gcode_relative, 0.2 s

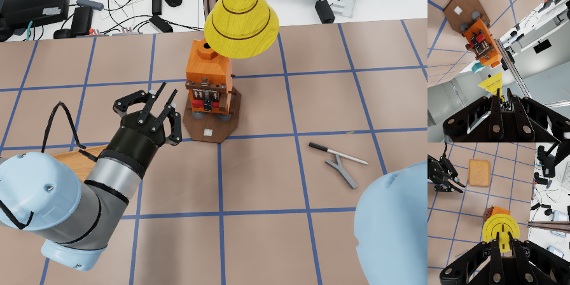R 664 -61 473, 7 27 -96, 98 17 12, 23. L 480 87 364, 92 -37 -11, 37 78 49, 21. Camera 166 -19 798, 42 4 -91, -3 -100 -5

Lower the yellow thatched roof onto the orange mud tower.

T1 G91 G1 X2.2 Y10.9 Z3.0 A0.8 B0.9 C-3.2 S0.0
T2 G91 G1 X0.0 Y0.0 Z0.0 A0.0 B0.0 C0.0 S21.3
